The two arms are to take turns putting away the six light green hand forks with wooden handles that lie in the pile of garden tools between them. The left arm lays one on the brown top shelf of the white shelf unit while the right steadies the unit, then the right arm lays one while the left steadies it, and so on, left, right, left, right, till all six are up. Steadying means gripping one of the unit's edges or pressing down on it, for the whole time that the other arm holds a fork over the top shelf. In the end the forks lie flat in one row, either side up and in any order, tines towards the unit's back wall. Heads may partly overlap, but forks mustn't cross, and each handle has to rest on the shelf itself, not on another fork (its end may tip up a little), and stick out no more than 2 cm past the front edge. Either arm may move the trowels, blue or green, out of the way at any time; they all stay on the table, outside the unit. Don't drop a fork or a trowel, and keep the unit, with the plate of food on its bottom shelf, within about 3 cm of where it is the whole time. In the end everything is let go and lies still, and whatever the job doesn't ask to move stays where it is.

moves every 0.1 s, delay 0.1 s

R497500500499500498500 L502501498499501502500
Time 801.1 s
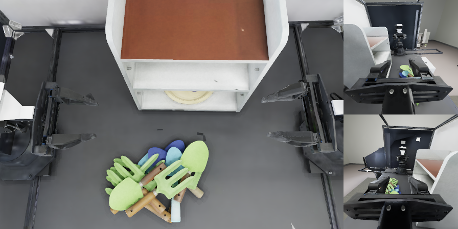C573 R542623283400496497497497600063 L460628286600502498498499400063

R495499500498500496500 L505503497498501504500
R488496500494501491500 L511504492495503508500
R483492500491501487500 L516502487492504511500
R480492501489502484500 L520504482490505514500
R480492503488503482500 L521507480490505516500
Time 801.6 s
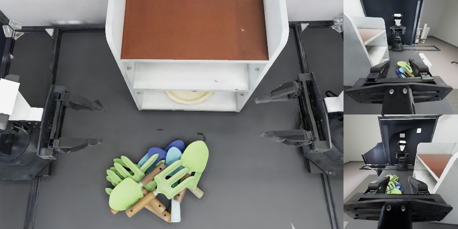C573 R537624283401512497498506600063 L464633282598517494496489401063

R481491505488505482495 L521508478490504517494
R483491507488507482495 L520509478490504518494
R486490509490509482500 L519509478490502518494
R488489511491510482500 L517509478491501518500
R491488511492511483500 L515510478493501518500
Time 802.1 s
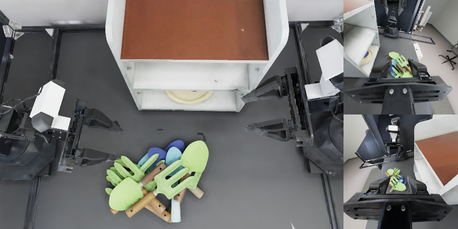C573 R531623286408538502511523597059 L471641274590542486498472404056

R493488513492512484500 L514510478494501519500
R496487513492513485500 L513510478495499519500
R497487514492514486500 L512510477495498519500
R500486515493515487495 L510511477496497518494
R501485516493516487495 L508510478496496518494
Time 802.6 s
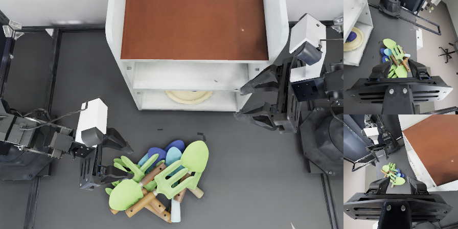C573 R528621291424564512539530587057 L476651264570570483514464408052

R503485516493517487500 L506511479498495518494
R505484516494518488500 L506510479499495518500
R507483515495519489500 L504510479500494518500
R508483515495519489500 L503510479501493518500
R510483514496519490500 L501510480503492518495
